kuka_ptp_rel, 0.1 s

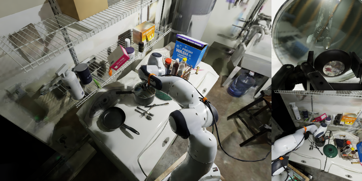R joints -23 21 4 -91 9 116 -66, 656 -193 163, 11 14 -98, -70 71 2, 55. Camera 92 306 1056, 51 -36 -78, -58 -81 0

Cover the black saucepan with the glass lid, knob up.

PTP_REL {A1 -0.02, A2 0.03, A3 0.02, A4 0.12, A5 0.00, A6 -0.24, A7 -0.15}
GRIP(14.2)
